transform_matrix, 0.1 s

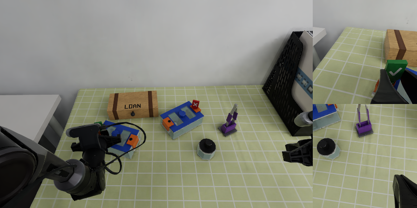R 222 -278 165, 56 6 -82, 11 -99 0, 0. L 351 250 76, 92 17 -35, 19 -98 2, 23. Camera 13 42 567, 67 2 -74, 0 -100 -3
right matrix: 0.819 0.107 0.564 0.222 0.086 -0.994 0.063 -0.278 0.567 -0.004 -0.824 0.165; gripper: 0.000
left matrix: 0.335 0.192 0.922 0.351 0.083 -0.981 0.173 0.250 0.938 0.019 -0.345 0.076; gripper: 0.023

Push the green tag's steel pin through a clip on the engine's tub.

right matrix: 0.820 0.107 0.563 0.222 0.087 -0.994 0.063 -0.278 0.566 -0.003 -0.824 0.165
left gripper: 0.012
